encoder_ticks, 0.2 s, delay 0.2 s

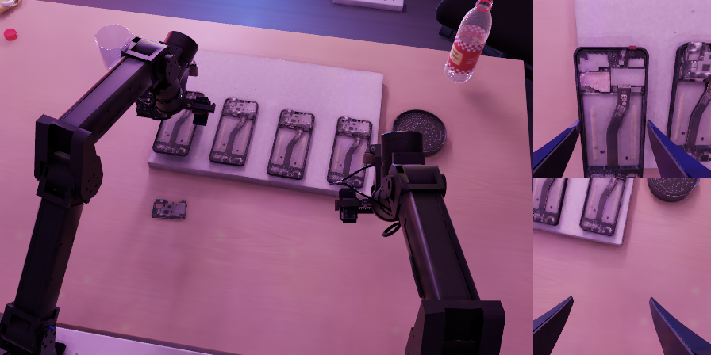R joints 11 80 65 -48 1 0, 328 -242 129, 39 8 -92, 18 -98 -1, 86. L joints -13 138 129 -65 -4 -13, 517 180 54, 25 0 -97, 0 -100 0, 74. Camera -227 -137 1066, 53 9 -84, 17 -99 0
2170,2963,2788,1508,2058,2043,86,1896,3617,3515,1311,1999,1895,74

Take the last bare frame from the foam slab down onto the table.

2170,2963,2788,1508,2058,2043,88,1896,3605,3508,1317,1998,1894,62
